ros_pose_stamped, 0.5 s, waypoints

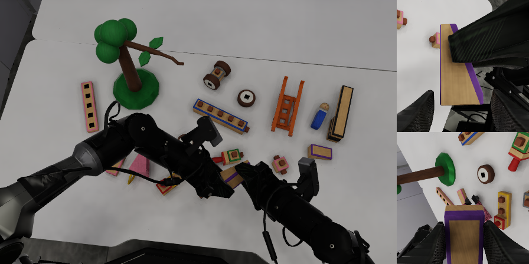R 266 -95 229, 55 60 -58, -46 -36 -81, 31. L 244 -52 223, -16 -76 -63, -71 -35 61, 49. Camera 108 -23 870, 34 5 -94, 15 -99 0
right_pose: {position: {x: 0.2658, y: -0.0948, z: 0.2291}, orientation: {x: -0.813, y: 0.362, z: -0.144, w: 0.433}}
right_gripper: {position: 0.0308}
left_pose: {position: {x: 0.2441, y: -0.0518, z: 0.2231}, orientation: {x: 0.816, y: -0.386, z: 0.100, w: 0.420}}
left_gripper: {position: 0.0493}

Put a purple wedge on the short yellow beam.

right_pose: {position: {x: 0.2672, y: -0.0829, z: 0.2286}, orientation: {x: -0.822, y: 0.355, z: -0.121, w: 0.428}}
right_gripper: {position: 0.0191}
left_pose: {position: {x: 0.2671, y: 0.0926, z: 0.2580}, orientation: {x: 0.899, y: -0.282, z: 0.159, w: 0.295}}
left_gripper: {position: 0.0500}
